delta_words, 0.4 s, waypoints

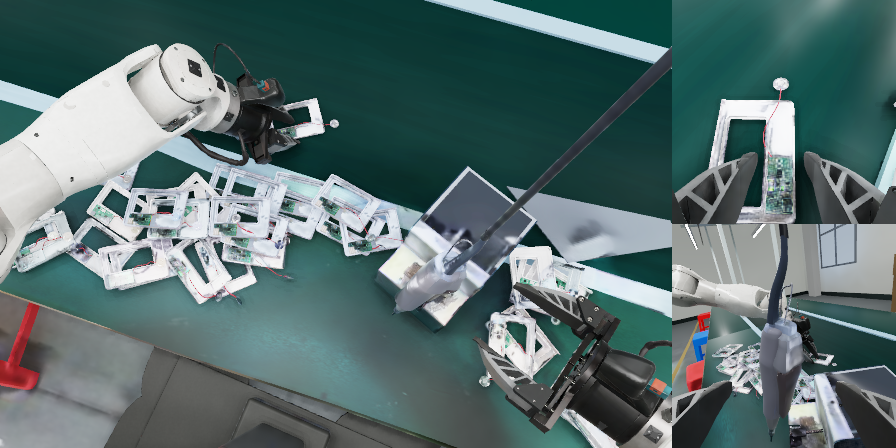R 183 600 64, -76 18 63, 65 17 74, 81. L -79 824 403, 56 81 14, 24 0 -97, 37. Camera 832, 0 96 28, 100 0 0

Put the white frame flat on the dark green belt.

R right 0 tipaway 0 open 1 L left 17 up 54 near 4 tipaway 0 open 1
